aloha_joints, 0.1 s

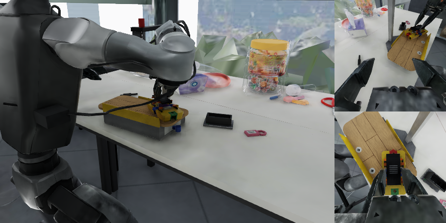R joints -52 -75 32 -27 52 62 40, 263 -127 104, 22 48 -85, 91 -41 0, 31. L joints -2 106 -28 -38 -73 -11 -8, 238 115 130, 55 -69 -48, -78 -63 0, 83. Camera -289 -607 359, 71 59 -38, 64 -77 0
[-0.038, 1.849, -0.486, -0.658, -1.275, -0.188, -0.145, 0.97, -0.910, -1.305, 0.563, -0.478, 0.909, 1.088, 0.698, 0.36]

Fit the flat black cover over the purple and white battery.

[-0.038, 1.849, -0.486, -0.658, -1.275, -0.188, -0.145, 0.98, -0.901, -1.307, 0.558, -0.482, 0.909, 1.083, 0.691, 0.00]
